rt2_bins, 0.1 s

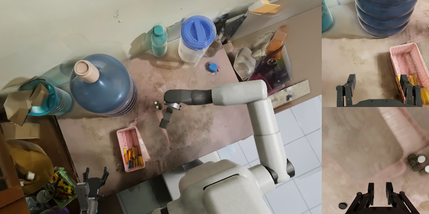R 401 -8 60, -1 0 -100, 68 73 0, 20. L 259 438 255, 76 -29 -59, -37 -93 -1, 72. Camera 302 96 1226, 10 -4 -99, -40 -92 -1

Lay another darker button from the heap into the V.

0 134 141 129 128 127 130 187 128 128 128 128 128 128 0
